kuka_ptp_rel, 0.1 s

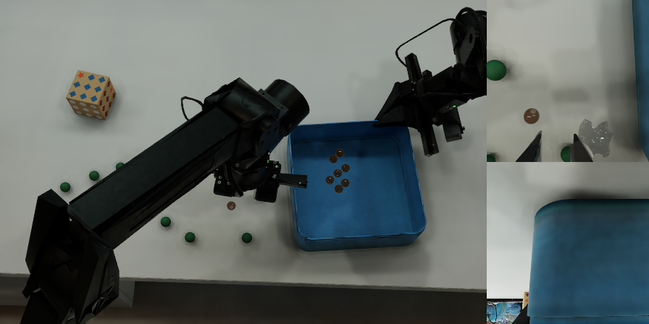R joints -1 137 118 -73 -41 84, 458 -193 56, -5 66 -75, -100 -7 1, 3. L joints -41 131 115 -74 -1 -32, 335 16 53, -1 1 -100, -16 -99 -1, 21. Camera 26 0 872, 40 3 -91, 2 -100 -2

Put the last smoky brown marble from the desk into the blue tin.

R: GRIP(0.2)
L: PTP_REL {A1 0.32, A2 -0.72, A3 -1.69, A4 1.01, A5 0.00, A6 0.25}
L: GRIP(19.9)
